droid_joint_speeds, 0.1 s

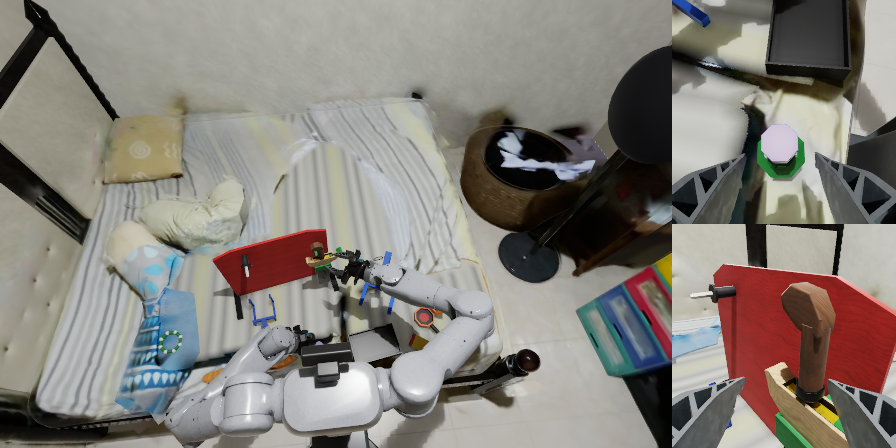R joints -17 -35 -18 -94 73 -18 12, 491 -35 356, 51 83 -23, 85 -53 1, 53. L joints 95 -41 -51 -118 2 41 -40, 235 67 149, 12 -49 -87, -97 -24 0, 45. Camera -106 -20 1524, 55 -4 -84, -10 -99 -2

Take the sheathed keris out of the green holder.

[0.00, -0.05, 0.03, 0.08, 0.08, 0.00, -0.01, 0.36, 0.00, 0.00, 0.00, 0.00, 0.00, 0.00, 0.00, 0.45]
